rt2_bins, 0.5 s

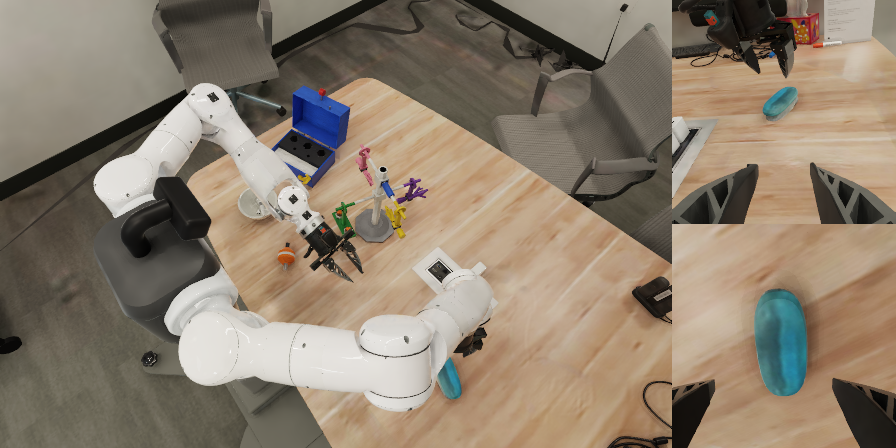R 404 -439 112, -12 -23 -96, 88 -48 0, 76. L 342 -133 163, 13 -92 -38, -99 -9 -11, 33. Camera 44 -447 1146, 31 41 -86, 79 -61 0

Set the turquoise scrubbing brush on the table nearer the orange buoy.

0 129 122 109 128 130 136 18 128 128 128 128 128 128 152
